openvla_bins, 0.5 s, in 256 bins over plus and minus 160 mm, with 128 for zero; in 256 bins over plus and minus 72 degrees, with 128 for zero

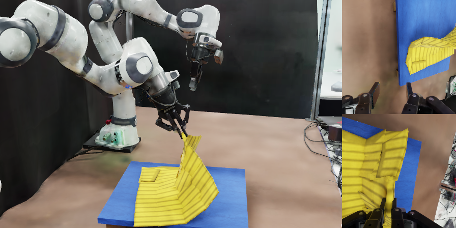R 41 67 1273, 47 85 25, 88 -44 -16, 12. L 91 -113 1560, -24 96 -12, -17 -17 -97, 46. Camera 765, 0 -95 -31

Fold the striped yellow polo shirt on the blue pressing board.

85 171 144 127 134 111 0 128 128 128 128 128 128 136
